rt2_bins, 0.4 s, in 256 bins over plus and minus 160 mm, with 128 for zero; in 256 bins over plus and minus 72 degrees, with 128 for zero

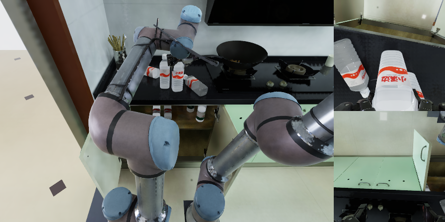R 146 -548 397, 49 -11 -87, 5 99 -10, 88. L 563 -81 174, 42 8 -90, -18 98 0, 59. Camera -255 -2 583, 75 -2 -66, -2 -100 1

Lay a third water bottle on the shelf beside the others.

0 128 128 128 128 128 128 0 115 126 128 122 129 134 199
